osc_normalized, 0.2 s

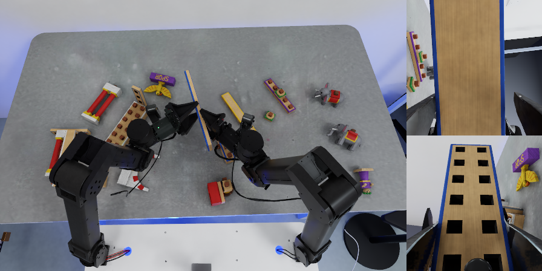R 382 -10 150, 71 71 2, 11 -8 -99, 63. L 400 11 155, 49 -86 13, -12 8 99, 76. Camera 5 -8 847, 41 0 -91, -1 -100 0

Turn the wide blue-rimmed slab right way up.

[0.000, 0.000, 0.011, 0.009, -0.013, 0.003, 0.51, -0.005, 0.015, 0.002, 0.000, 0.000, 0.000, -0.75]
